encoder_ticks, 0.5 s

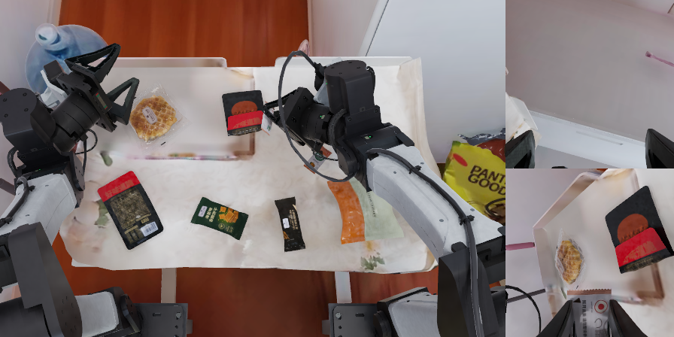R joints 19 86 48 -4 -28 56, 348 -27 133, 47 66 -59, -18 -58 -80, 23. L joints 18 85 34 41 50 -97, 396 220 195, 83 -54 -12, 24 15 96, 74. Camera 1 1 864, 32 1 -95, 0 -100 -1
2263,3022,2592,2000,1726,2688,23,2252,3018,2430,2513,2622,947,74

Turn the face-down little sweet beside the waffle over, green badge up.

2178,2974,2510,2186,1537,2875,18,2124,3010,2427,2506,2644,952,74
